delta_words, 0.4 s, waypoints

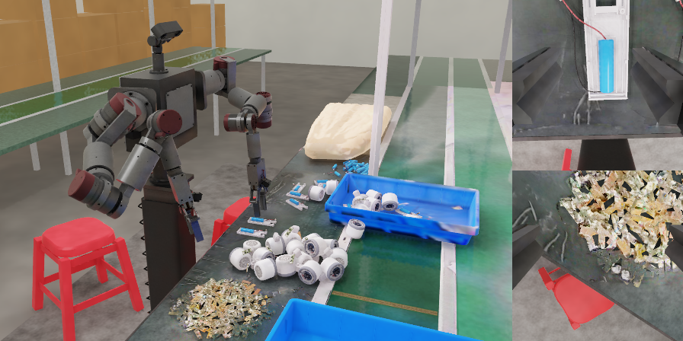R -171 697 1338, 29 95 -14, 30 -23 -93, 82. L 17 819 1793, 10 99 -3, -37 0 -93, 51. Camera 863, 0 34 94, 100 0 0

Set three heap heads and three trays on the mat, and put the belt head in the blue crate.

R right 0 tipaway 0 L right 57 up 17 away 64 cw 13 open 2
